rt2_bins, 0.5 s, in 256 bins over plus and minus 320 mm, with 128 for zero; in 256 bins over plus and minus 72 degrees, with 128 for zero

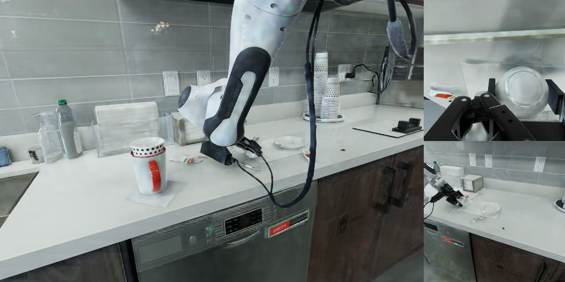R 662 -21 26, 15 -75 -64, 98 20 0, 59. Camera 41 398 310, 88 -36 -31, -39 -92 -4

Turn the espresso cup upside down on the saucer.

0 131 104 152 175 137 111 124
